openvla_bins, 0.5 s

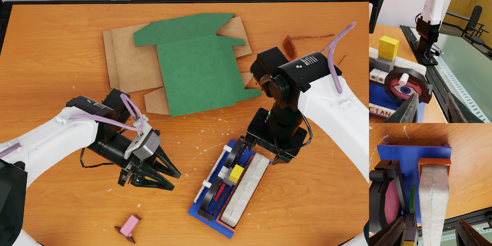R 166 64 749, -12 57 81, 86 47 -21, 49. L -25 111 703, 87 49 -6, -41 65 -64, 27. Camera 850, -2 -40 -92

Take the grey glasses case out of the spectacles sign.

126 141 146 128 128 128 137 128 128 128 128 128 128 77
